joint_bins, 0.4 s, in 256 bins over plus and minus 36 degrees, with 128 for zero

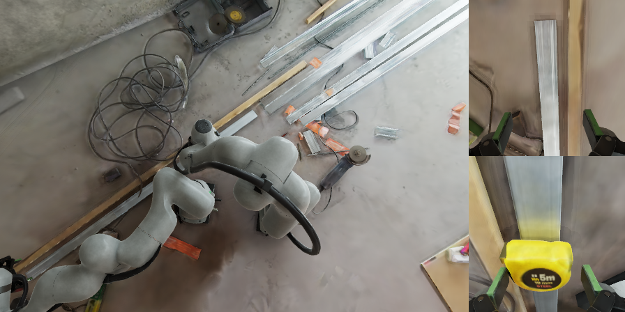R joints 52 18 11 -140 32 159 79, 205 237 41, -19 18 -97, -71 -71 1, 91. L joints -25 -72 108 -56 68 99 -31, -440 875 174, -7 7 -99, 70 71 0, 90. Camera 21 14 1303, 16 2 -99, 15 -99 0

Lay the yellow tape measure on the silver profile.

128 128 128 128 128 128 128 255 128 128 128 128 128 128 128 255
